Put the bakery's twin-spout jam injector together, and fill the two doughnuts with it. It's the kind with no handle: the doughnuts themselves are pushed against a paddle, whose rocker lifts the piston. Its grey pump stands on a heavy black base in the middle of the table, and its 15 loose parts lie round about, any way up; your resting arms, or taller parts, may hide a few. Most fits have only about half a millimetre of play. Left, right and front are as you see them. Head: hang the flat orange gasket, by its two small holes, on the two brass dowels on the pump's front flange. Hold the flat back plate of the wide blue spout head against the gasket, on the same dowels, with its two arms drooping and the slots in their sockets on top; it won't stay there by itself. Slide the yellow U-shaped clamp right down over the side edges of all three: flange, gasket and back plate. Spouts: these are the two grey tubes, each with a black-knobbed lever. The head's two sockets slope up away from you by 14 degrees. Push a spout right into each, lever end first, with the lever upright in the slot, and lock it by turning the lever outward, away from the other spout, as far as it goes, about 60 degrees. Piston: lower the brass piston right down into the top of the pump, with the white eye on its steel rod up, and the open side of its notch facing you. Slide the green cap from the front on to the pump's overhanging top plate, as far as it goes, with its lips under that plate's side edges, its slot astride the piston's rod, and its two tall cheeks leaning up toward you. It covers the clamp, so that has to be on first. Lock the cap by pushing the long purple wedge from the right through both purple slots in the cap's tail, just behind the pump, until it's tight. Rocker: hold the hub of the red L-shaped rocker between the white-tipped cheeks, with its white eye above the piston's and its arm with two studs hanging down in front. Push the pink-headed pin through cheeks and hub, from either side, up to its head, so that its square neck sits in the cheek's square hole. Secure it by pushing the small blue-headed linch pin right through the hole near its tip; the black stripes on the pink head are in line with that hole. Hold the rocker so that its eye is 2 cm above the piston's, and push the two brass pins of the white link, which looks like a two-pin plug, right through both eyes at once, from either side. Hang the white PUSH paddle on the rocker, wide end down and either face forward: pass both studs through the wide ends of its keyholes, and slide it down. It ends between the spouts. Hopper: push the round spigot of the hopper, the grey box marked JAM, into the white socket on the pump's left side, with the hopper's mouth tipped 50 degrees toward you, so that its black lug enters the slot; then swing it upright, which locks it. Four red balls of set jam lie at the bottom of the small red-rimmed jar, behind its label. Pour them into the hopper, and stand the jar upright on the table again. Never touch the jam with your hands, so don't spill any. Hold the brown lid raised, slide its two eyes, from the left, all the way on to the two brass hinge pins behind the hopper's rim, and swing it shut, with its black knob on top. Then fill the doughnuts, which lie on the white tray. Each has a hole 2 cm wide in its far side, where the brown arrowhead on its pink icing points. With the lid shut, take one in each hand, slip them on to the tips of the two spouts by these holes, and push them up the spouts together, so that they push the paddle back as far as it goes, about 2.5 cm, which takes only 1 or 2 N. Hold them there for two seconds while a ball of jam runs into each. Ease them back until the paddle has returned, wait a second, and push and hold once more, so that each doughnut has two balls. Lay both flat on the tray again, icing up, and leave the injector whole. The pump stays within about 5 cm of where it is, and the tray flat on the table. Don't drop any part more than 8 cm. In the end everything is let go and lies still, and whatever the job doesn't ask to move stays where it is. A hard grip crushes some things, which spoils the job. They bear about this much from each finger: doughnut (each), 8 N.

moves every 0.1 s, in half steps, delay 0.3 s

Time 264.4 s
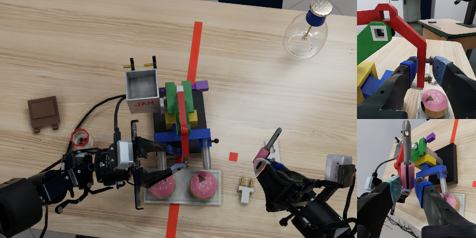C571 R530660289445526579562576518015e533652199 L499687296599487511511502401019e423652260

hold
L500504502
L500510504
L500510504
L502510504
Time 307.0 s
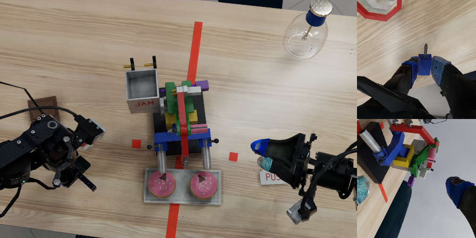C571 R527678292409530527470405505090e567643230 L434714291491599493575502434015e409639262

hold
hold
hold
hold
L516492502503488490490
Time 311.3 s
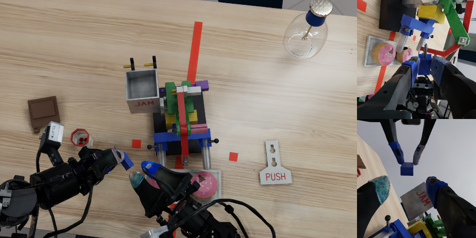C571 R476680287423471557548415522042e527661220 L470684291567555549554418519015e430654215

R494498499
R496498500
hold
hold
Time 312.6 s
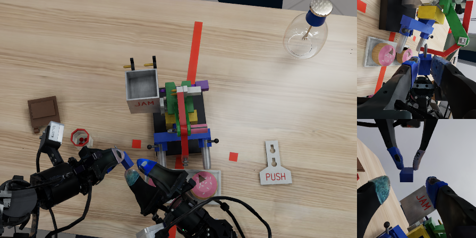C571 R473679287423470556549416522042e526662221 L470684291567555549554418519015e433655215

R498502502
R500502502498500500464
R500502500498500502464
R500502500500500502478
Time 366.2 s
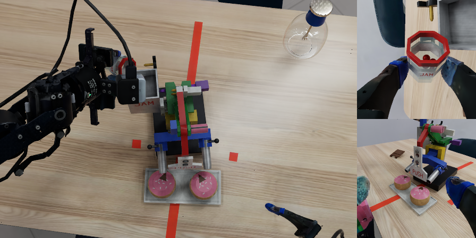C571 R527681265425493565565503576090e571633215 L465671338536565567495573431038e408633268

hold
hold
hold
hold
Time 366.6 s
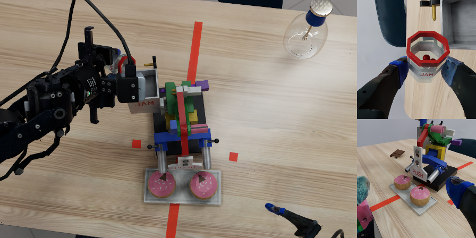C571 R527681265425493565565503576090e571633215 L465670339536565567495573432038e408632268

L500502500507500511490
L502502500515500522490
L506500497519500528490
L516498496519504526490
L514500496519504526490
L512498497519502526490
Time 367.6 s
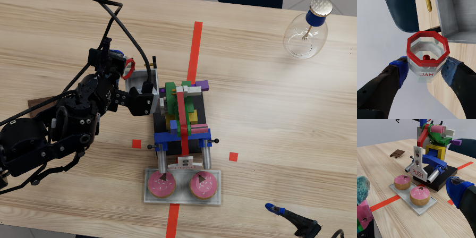C571 R527681265425493565565503576090e571633215 L465669339518559579474580446038e412635270

L506498501507508509490
L504498502507508509490
L504498502507508509490
L502496504507506509490
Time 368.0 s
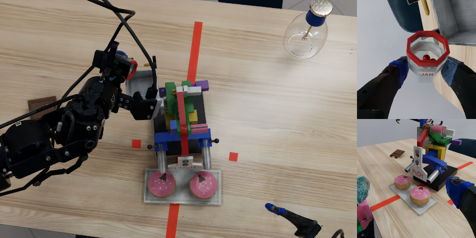C571 R527681265425493565565503576090e571633215 L465669339517556581466580451038e412635271

L502496504507506509490e504510496
L502498504507506511490e503510494
L504500502507506509490
L506504497505508509490
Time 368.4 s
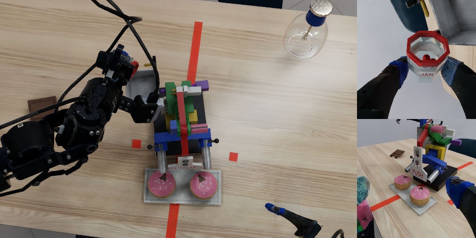C571 R527681265425493565565503576090e571633215 L466668339518554582459580457038e412635271

L506500497507508509490
L506500497509506509490
L506500497509508509490
L508498497509508509490
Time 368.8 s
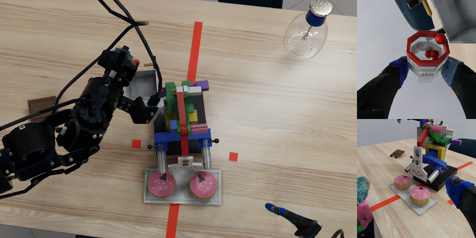C571 R527681265425493565565503576090e571633215 L467667340519550584452580463038e413636271

L510498497507508507490e503512492
L508498497509508507490e503514492
L507500495509506507490
L509504493507508509490
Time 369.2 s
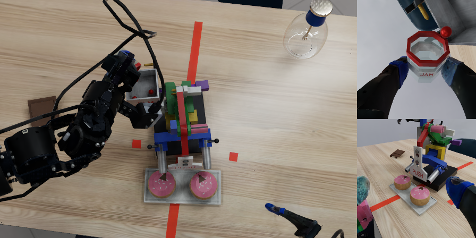C571 R527681265425493565565503576090e571633215 L469667340520547586445578470038e413636271

L511500495507508509490
L510498497507508509490
L510496497511510511490
L510498497516512512490e501512488
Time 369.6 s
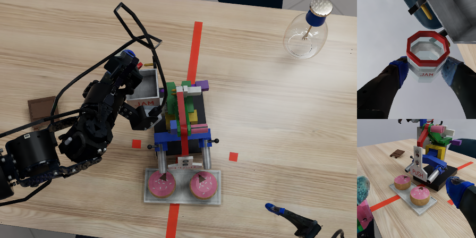C571 R527681265425493565565503576090e571633215 L470666339522542588440577478038e413637270

L508498497516512512490e500516484
L503502494514510513490
L505504491514510513490
L506500495516512512490
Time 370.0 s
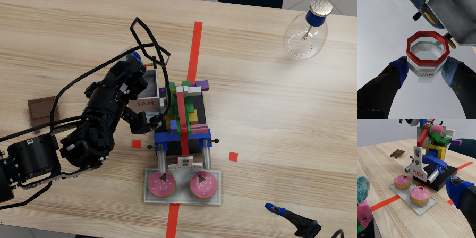C571 R527681265425493565565503576090e571633215 L472664339526536590433573490038e413637269

L502502498509506509490
Le501510490
Le501512490
hold
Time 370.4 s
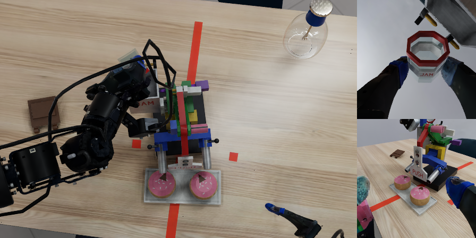C571 R527681265425493565565503576090e571633215 L474665337530530591427568501038e413638268

L502504496
hold
hold
hold
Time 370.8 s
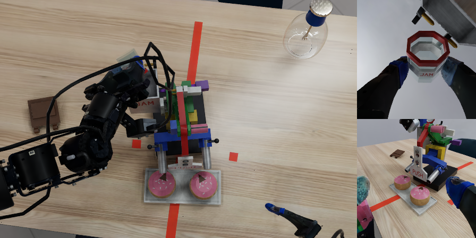C571 R527681265425493565565503576090e571633215 L474664338530529591426567502038e413639267

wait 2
L494494503489492489490
L489490505478484480490
L489482505477480476490
L490484503477480476490
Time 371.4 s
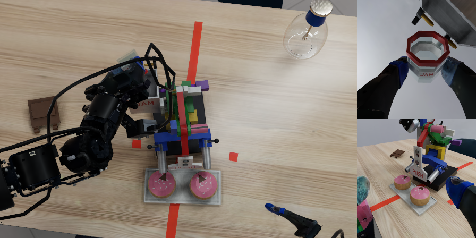C571 R527681265425493565565503576090e571633215 L473665338529531591426568500038e413639267

L482492498478484470490
L471498497482488466490
L459510497480488468490
L455516497480488468490e469474479
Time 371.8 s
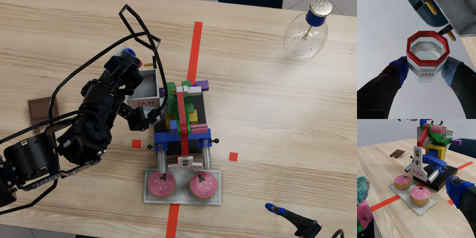C571 R527681265425493565565503576090e571633215 L470663339523541588440577479038e413640266

L460520499482488468490e471476479
L456524501482488470490
L458528501480488468490
L460532499480488468490
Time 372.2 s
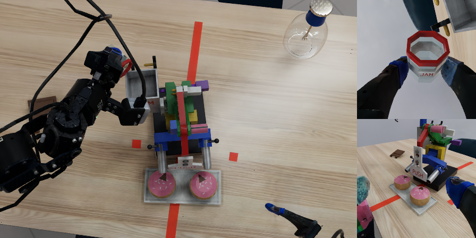C571 R527681265425493565565503576090e571633215 L463665339528546584463586465038e408637263

L466538498482486468490
L469542495482486468490
L475546491482488468490
L475546491482488468490
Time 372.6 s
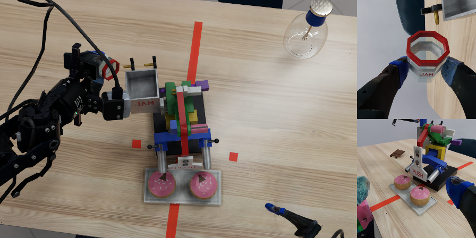C571 R527681265425493565565503576090e571633215 L456671339533549580487587452038e405635259

L477548489482488466490
L479548488484486466490
L482548484484486466490
L486548480482486464490
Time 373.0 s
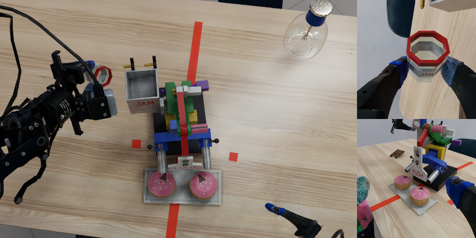C571 R527681265425493565565503576090e571633215 L452680338539550577512581442038e404636256

L485548478484486464490
L483546478486486465490
L485548476484486466490
L485546474486484463490
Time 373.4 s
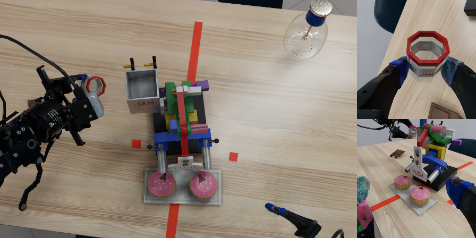C571 R527681265425493565565503576090e571633215 L448690335545548576536568436038e405638253

L485544472486484463490e515528476
L486546467484484466490
L486542465486482465490
L487542461486484463490
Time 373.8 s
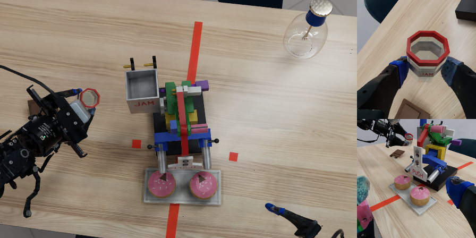C571 R527681265425493565565503576090e571633215 L445699330549543576557550435038e407642250

L485540461486482463490
L486540463488480465490
L490536463488482467490
L490530467489486473490
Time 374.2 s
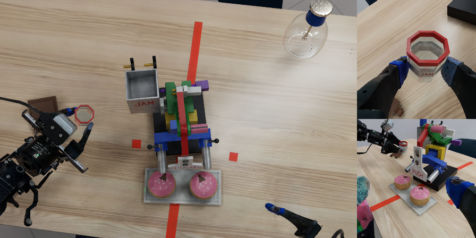C571 R527681265425493565565503576090e571633215 L443708322551538577574527438038e410647246

L491520477494488481490
L495520491497494490490
L500520498
L500518502
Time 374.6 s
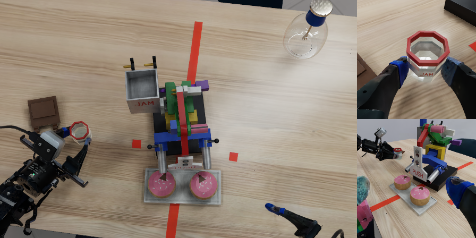C571 R527681265425493565565503576090e571633215 L441716315550534580583507445038e414650243

L505504506
L504506504
L502510504
L502512504
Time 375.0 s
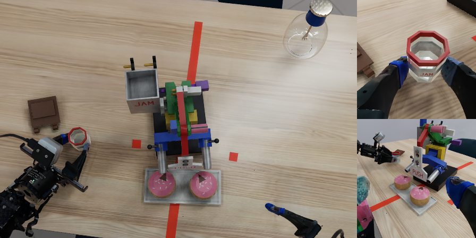C571 R527681265425493565565503576090e571633215 L440720313549534580585503447038e417653244

L504506504
L504504504
L502502502
hold
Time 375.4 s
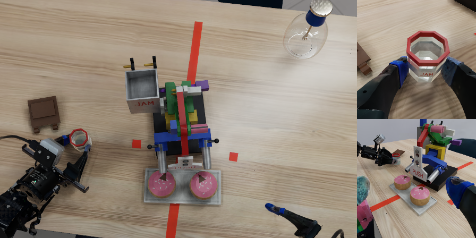C571 R527681265425493565565503576090e571633215 L440722313549534580585503447038e419654245

hold
hold
hold
hold
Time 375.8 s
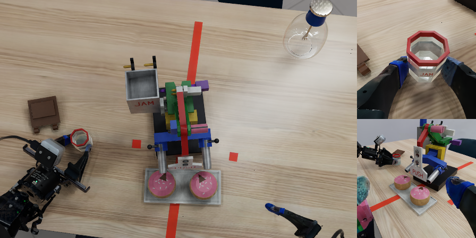C571 R527681265425493565565503576090e571633215 L440723314549533580585503447038e420655246

L502500502500500500516
L500502500500500500516
L500500500500500500512
hold
hold
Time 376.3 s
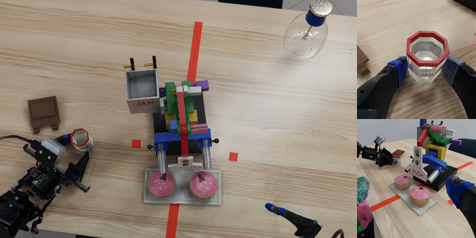C571 R527681265425493565565503576090e571633215 L440723314549533580585503447046e420655246

hold
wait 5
L488492483500500500537
L476484465500500500537
L448488454490494503523
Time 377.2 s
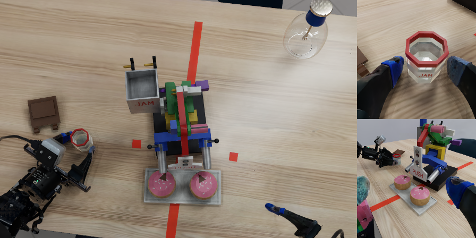C571 R527681265425493565565503576090e571633215 L441723314550533580584503447053e419654245

L430494456481490506505
L446496470485494508500
L447498490481490508500
L438500505473484509500
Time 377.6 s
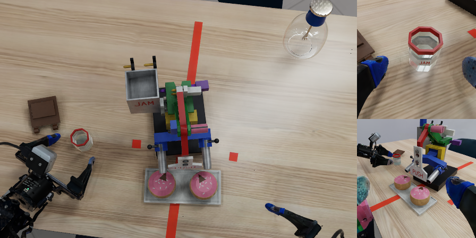C571 R527681265425493565565503576090e571633215 L436720309549535580585501448089e414651241

L436492519471482511500
L439492527471482511500
L452490536473480509500
L456490541471480509500
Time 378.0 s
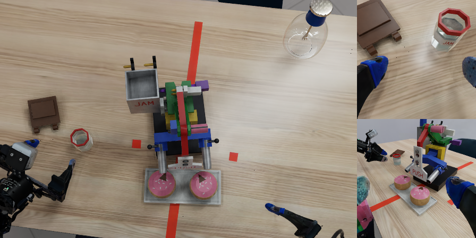C571 R527681265425493565565503576090e571633215 L425720306539551577590498456089e408645238

L469484550475480507500
L471482550475480507500
L483484546474480505500
L487484548475478507500
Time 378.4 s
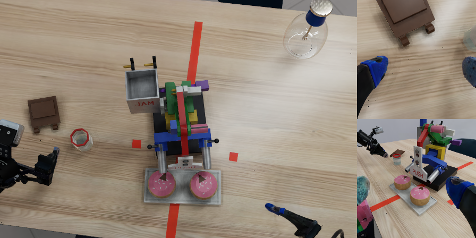C571 R527681265425493565565503576090e571633215 L415720310524571567595495470089e405641241

L497484545474478505500
L507484541476480501500
L510486537474480501500
L512488533474478503500
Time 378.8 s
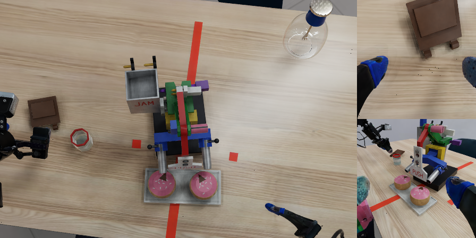C571 R527681265425493565565503576090e571633215 L411717316510584553599497486089e406641248

L520490532474478503500
L523494528474480503500
L527498525476480503500
L529500521476480503500
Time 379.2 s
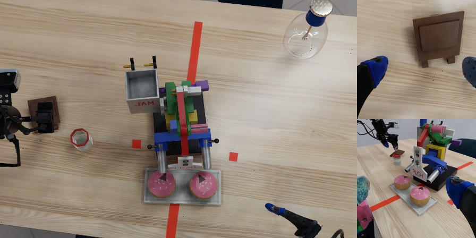C571 R527681265425493565565503576090e571633215 L412715320500594535600498503089e410643257

L522500516486488502500
L514504515
L503512506
L498518500
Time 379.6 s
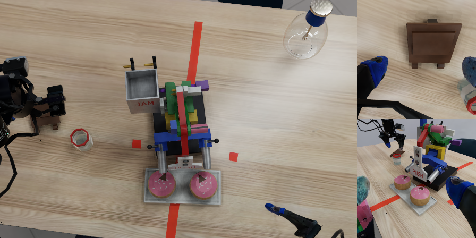C571 R527681265425493565565503576090e571633215 L416715323494598518598503517089e417644267

L502516504
L500514504
L500510504
L500508502
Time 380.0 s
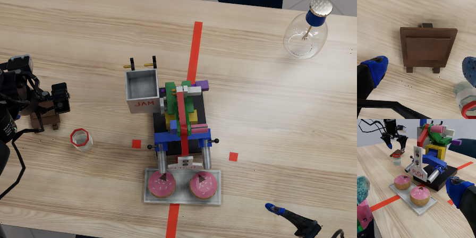C571 R527681265425493565565503576090e571633215 L417717324494598516598503518089e420644270

L500504502
L500504502
hold
hold
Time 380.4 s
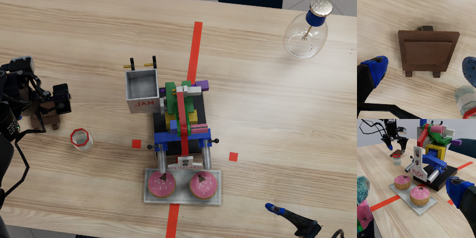C571 R527681265425493565565503576090e571633215 L417719324494598516598503519089e422645271

hold
hold
L500506502500502500500
L502512502
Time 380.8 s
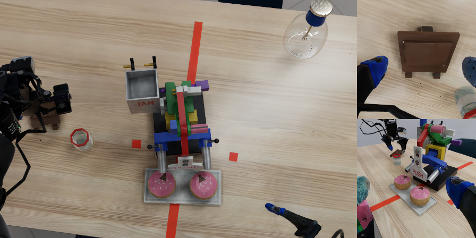C571 R527681265425493565565503576090e571633215 L417719324494598516598503519089e422645271

L502514502
L504512502500502500500
L502508502
L502504502
L500502500500500500460
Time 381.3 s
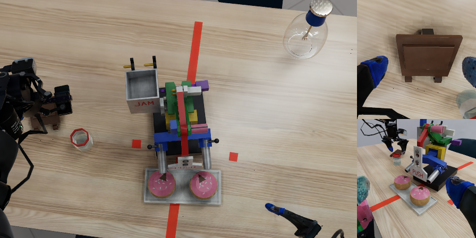C571 R527681265425493565565503576090e571633215 L417721325494598516598503517089e424645272

L500500500500500500460
L500500500500500500474
L500500500500500500488
L500500500500500500488
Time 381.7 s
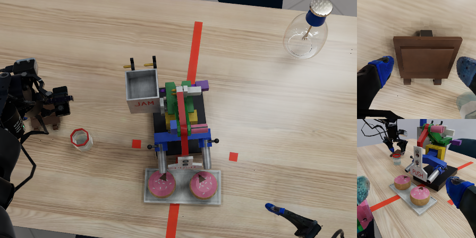C571 R527681265425493565565503576090e571633215 L417722325494598517599503517069e425645273

L500500500500500500488
L498482500
L498466498
L496456498
L492454497
L493474495
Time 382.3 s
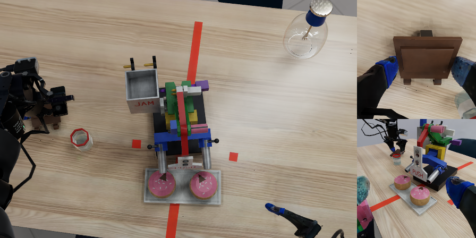C571 R527681265425493565565503576090e571633215 L418720325494598517599503516063e424645272

L494492497
L497500494
L500500496
hold
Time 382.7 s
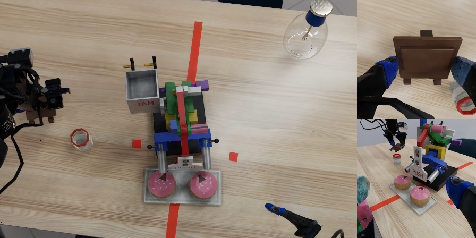C571 R527681265425493565565503576090e571633215 L417713326494598518599504515063e419643270

hold
hold
hold
hold
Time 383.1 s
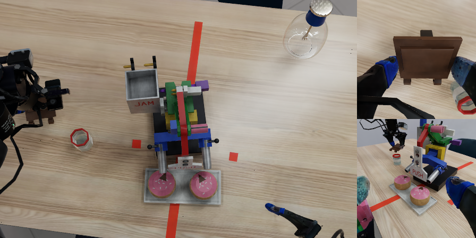C571 R527681265425493565565503576090e571633215 L417713325494598518599503516063e419643270

hold
R476492515503496506460 L516490498507498491490
R451482530503490510460 L532482496512498483490
R436474538504488514474 L536480494516500480490
R460482521503494510493 L515490494509500491490
R460482519503494510500 L519488490509500491490
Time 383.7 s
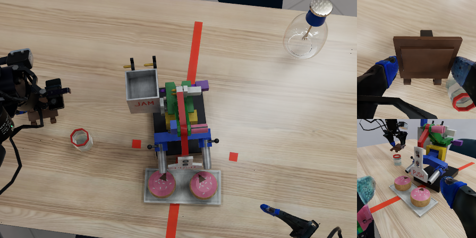C571 R524680267424492564564503577067e571634215 L420712325498598520599498517063e418644268

R447478526501490510500 L531480490514498484490
R434468536504488514500 L539476487516500480490
R435466534504488514500 L536478480514498482490
R437466531504488514500 L540478477516498482490
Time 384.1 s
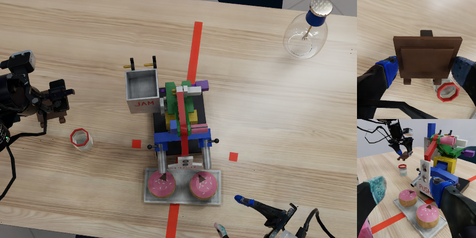C571 R515677272421486560560506580051e569638217 L426709324509596528598486517063e414645262

R437466531504490514500 L541478475516500482490
R460478519503494508500e480522504 L522492481507500489490e506518465
R462476516501494508500e480520504 L526490479509498489490e511522458
R453472526501492508500 L545482473516496480490
